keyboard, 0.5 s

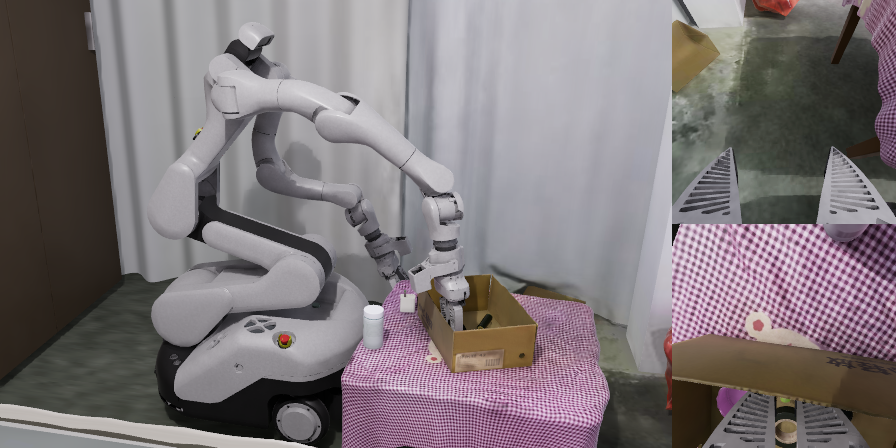R 293 851 1511, 14 99 -5, -28 9 96, 26. L 245 1021 2076, 49 86 -11, -25 2 -97, 119. Base. Camera 878, 0 34 94, 100 0 0

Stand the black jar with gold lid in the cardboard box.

R> d2 r19 w4 z2
